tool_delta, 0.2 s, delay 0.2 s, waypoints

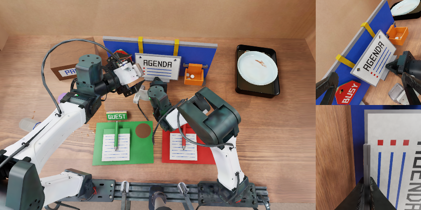R 0 729 485, -8 25 96, 3 -97 25, 7. L -75 565 422, 63 35 70, 47 54 -69, 94. Camera 799, 1 89 45, 100 -1 0

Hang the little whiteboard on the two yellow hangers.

R497499510500501500493 L500499500500500500501
